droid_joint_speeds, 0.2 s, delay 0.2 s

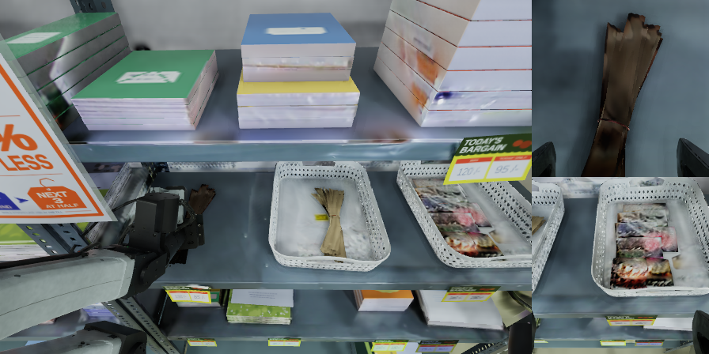R joints 53 7 53 -91 41 36, 105 -355 229, 84 3 -54, 1 -100 -4, 98. L joints -13 64 13 14 -15 -10, 295 289 61, 80 8 -59, 9 -100 -1, 75. Camera -87 74 557, 74 2 -67, 1 -100 -2

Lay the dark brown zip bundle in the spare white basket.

[0.00, 0.00, 0.00, 0.00, 0.00, 0.00, 0.00, 0.18, 0.45, 0.05, 0.42, 0.25, 0.19, 0.23]
